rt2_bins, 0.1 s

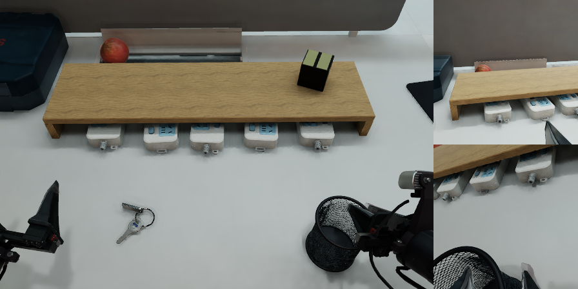R 246 -233 95, 81 38 -45, 20 -90 -40, 39. L 248 269 173, 98 -18 4, -18 -98 -2, 88. Camera -37 0 607, 64 0 -77, -1 -100 0

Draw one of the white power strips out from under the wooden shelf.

0 128 128 128 128 128 128 139 128 128 128 128 128 128 0
